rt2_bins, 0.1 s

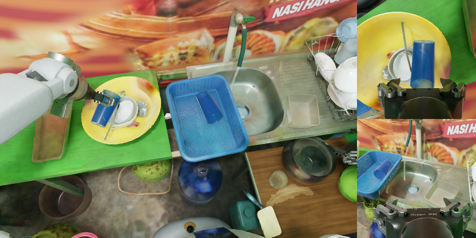R 297 -466 338, 74 30 -60, 37 -93 0, 102. L 571 268 283, 30 -14 -94, 46 89 2, 91. Camera 103 66 1034, 43 -7 -90, -15 -99 0

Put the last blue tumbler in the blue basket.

0 128 128 128 128 128 128 0 128 128 128 128 128 128 25
